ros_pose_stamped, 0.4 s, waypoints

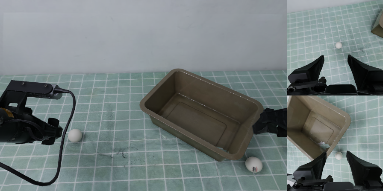R 284 -275 127, 30 21 -93, -2 -97 -22, 56. L 279 262 148, 50 -6 -87, -14 -99 -1, 69. Camera 10 21 547, 68 1 -73, 0 -100 -2
right_pose: {position: {x: 0.2840, y: -0.2748, z: 0.1273}, orientation: {x: -0.983, y: 0.026, z: -0.148, w: 0.110}}
right_gripper: {position: 0.0558}
left_pose: {position: {x: 0.2795, y: 0.2625, z: 0.1476}, orientation: {x: 0.964, y: -0.069, z: 0.258, w: 0.011}}
left_gripper: {position: 0.0690}

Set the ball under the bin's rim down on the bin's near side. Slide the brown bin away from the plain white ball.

right_pose: {position: {x: 0.2973, y: -0.2766, z: 0.1334}, orientation: {x: -0.975, y: 0.137, z: -0.138, w: 0.109}}
right_gripper: {position: 0.0565}
left_pose: {position: {x: 0.3058, y: 0.2535, z: 0.1181}, orientation: {x: 0.980, y: -0.074, z: 0.182, w: 0.016}}
left_gripper: {position: 0.0643}
